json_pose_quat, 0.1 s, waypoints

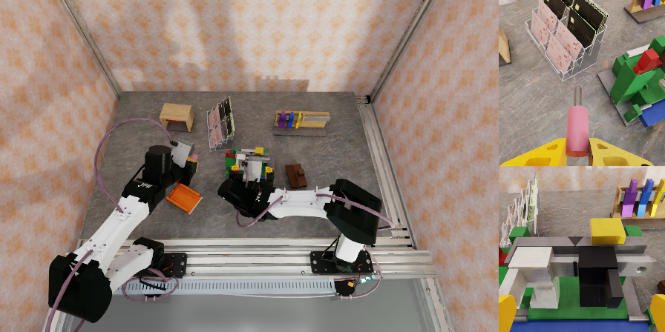R 283 -12 143, 93 -7 -36, -7 -100 0, 91. L 295 191 174, 73 -36 -58, -44 -90 1, 14. Camera -164 10 953, 49 -1 -87, -1 -100 1
{"right": {"position": [0.283, -0.012, 0.143], "rotation": [0.022, 0.825, -0.031, 0.563], "gripper": 0.091}, "left": {"position": [0.295, 0.191, 0.174], "rotation": [0.106, 0.867, -0.198, 0.444], "gripper": 0.014}}

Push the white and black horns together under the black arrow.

{"right": {"position": [0.289, -0.005, 0.137], "rotation": [0.019, 0.829, -0.022, 0.558], "gripper": 0.092}, "left": {"position": [0.294, 0.191, 0.174], "rotation": [0.106, 0.867, -0.199, 0.444], "gripper": 0.010}}
